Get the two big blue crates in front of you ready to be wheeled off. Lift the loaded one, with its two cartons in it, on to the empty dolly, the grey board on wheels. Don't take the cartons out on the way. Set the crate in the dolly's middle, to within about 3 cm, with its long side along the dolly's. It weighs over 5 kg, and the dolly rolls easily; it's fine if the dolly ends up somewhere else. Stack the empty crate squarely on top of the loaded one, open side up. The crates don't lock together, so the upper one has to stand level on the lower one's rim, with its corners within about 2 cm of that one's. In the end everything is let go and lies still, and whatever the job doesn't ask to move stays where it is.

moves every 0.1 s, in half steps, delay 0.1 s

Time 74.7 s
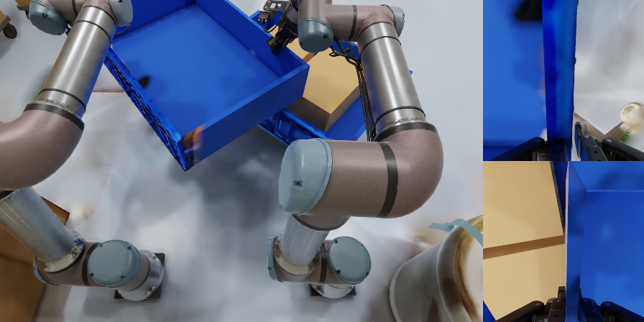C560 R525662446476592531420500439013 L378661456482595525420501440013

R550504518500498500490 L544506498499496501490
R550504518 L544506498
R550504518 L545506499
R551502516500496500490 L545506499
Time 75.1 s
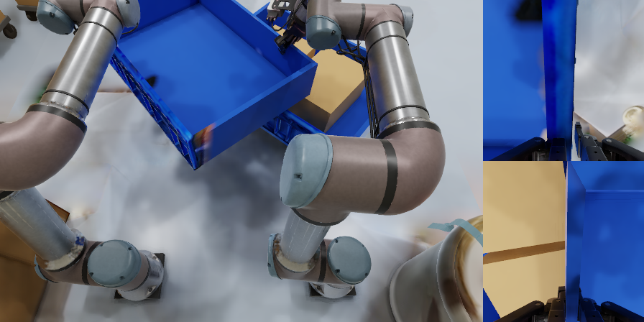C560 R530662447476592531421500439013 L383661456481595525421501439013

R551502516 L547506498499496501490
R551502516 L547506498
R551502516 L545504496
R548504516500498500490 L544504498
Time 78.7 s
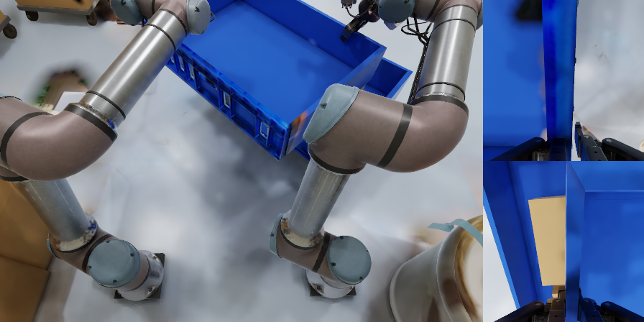C560 R582662462473592528428500431013 L435661454478595523428500431013

R548504516 L547508501500496500490
R548504516 L547508501
R548504516500496500490 L548508499
R551504516 L550506501
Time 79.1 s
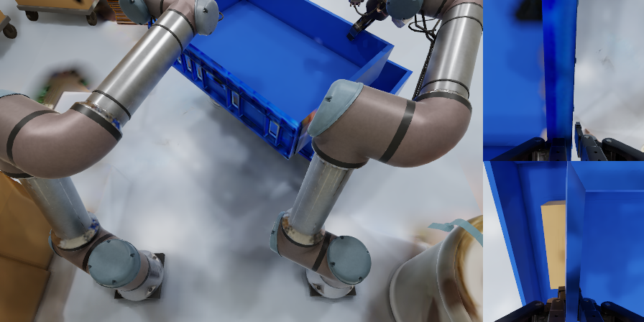C560 R588662463473592527429500430013 L441661454478595523429501430013

R551504516 L550506501499496501490
R551504516 L550506501
R551504516501498501490 L550506501
R548504516 L548508499
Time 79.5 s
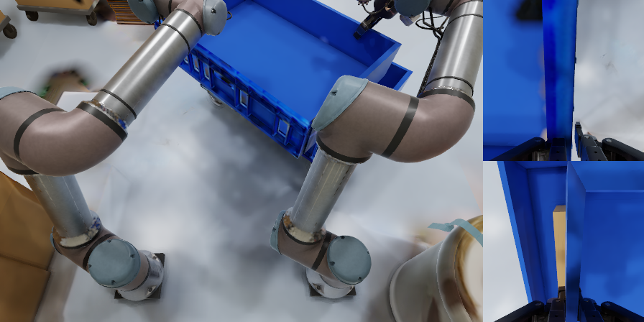C560 R593662465472592527430500429013 L447661454478595522430501429013

R548504516501496501490 L548508499499496501490
R548506516 L548510499
R550506518 L550510501
R550506518 L550510501
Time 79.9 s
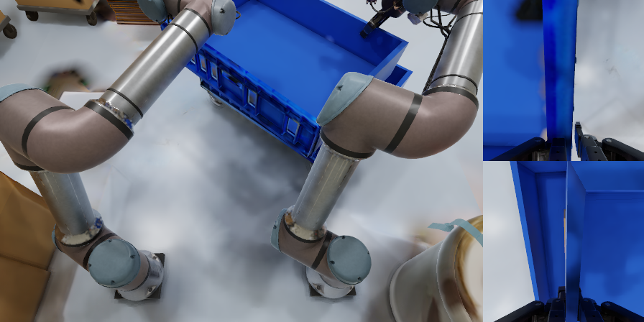C560 R599662466472592527430500428013 L452662454478595522430500428013

R551506516 L550510501500496500490
R551506516500498500490 L550510501
R551506516 L550510501
R550506515500496500490 L548510499
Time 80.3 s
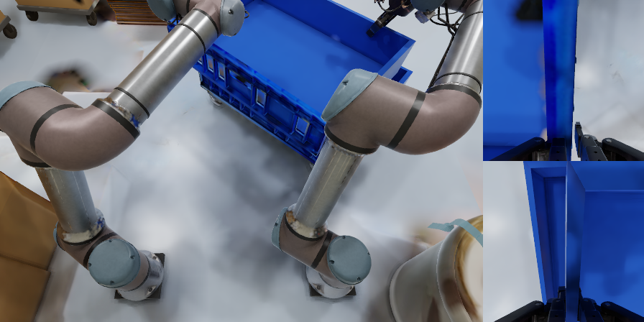C560 R605663468471592527431500428013 L458662454478595522431501427013

R548508516 L548510499499498501490
R547508515 L545512499
R544510515 L542512499499496501490
R540508514 L540512499
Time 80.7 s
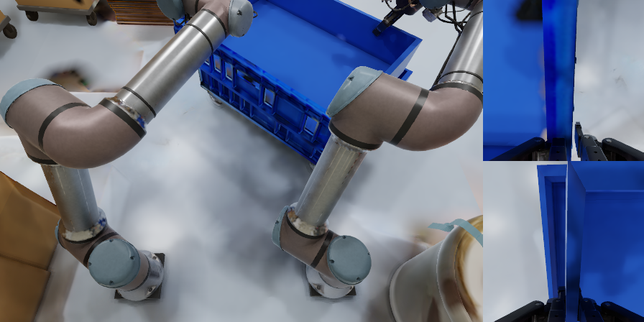C560 R610663469471592526432500427013 L464662453478595522432501427013

R537508514500498500490 L535512501
R534508511 L533512501
R531508511 L530510501
R528508511 L527510501
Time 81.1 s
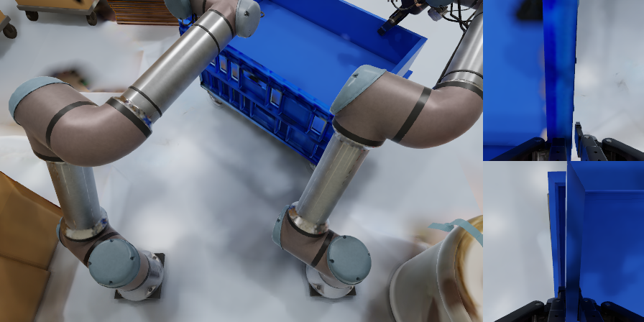C560 R614664471471592526432500426013 L468663453477595521433501426013

R527508509 L524510501
R524508510500498500490 L523510500
R523506508 L521510501
R520506508 L518510501
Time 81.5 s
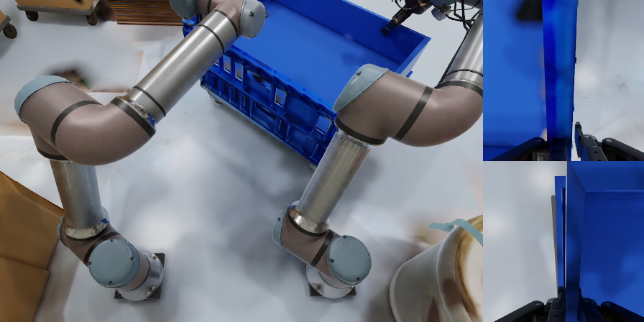C560 R617664471471592526433499426013 L471663453477595521433501426013

R518506507 L516510501499498501490
R516506507 L514510500
R514506505 L513510501
R514506505 L511508500
